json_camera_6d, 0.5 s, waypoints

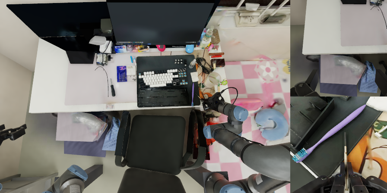R 413 27 1170, -39 -24 89, 76 -64 16, 5. L -570 130 718, -3 -25 97, 100 -1 2, 87. Camera 1156, 0 -24 -97
{"right": {"position": [0.413, 0.027, 1.170], "rotation": [-0.529, -0.735, -0.423, 0.755, -0.636, 0.160], "gripper": 0.005}, "left": {"position": [-0.570, 0.130, 0.718], "rotation": [-0.007, -0.968, -0.249, 1.000, -0.013, 0.024], "gripper": 0.087}}

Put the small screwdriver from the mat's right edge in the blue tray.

{"right": {"position": [0.344, -0.007, 1.120], "rotation": [-0.461, -0.786, -0.411, 0.813, -0.560, 0.158], "gripper": 0.000}, "left": {"position": [-0.570, 0.130, 0.718], "rotation": [-0.007, -0.968, -0.249, 1.000, -0.013, 0.024], "gripper": 0.087}}
